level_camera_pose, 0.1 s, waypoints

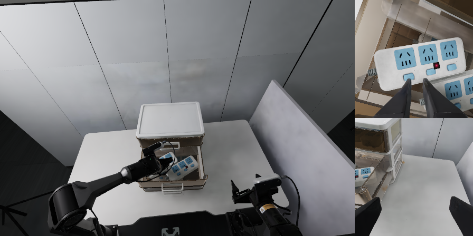R 254 654 249, -13 46 88, 98 -9 19, 100. L -113 753 357, 1 92 40, 91 -18 38, 16. Camera 920, -2 74 67, 100 3 0
R563663312487546588598491519100 L472688339501592540591482538016

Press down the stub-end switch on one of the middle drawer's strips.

L472688339500592540591483539015
